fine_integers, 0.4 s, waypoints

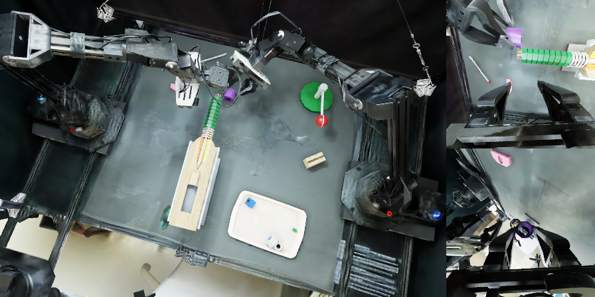R 179 44 118, -63 54 -56, -1 -73 -69, 35. L 140 137 142, 9 -18 -98, -99 -14 -6, 60. Camera -204 -40 936, 24 7 -97, 26 -97 0
17938,4371,11769,-22641,-3055,8113,3529,14046,13708,14167,22934,-20103,2882,5986

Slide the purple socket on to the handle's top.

17860,4676,11615,-22663,-3023,8161,0,14049,13704,14194,22932,-20089,2885,6046
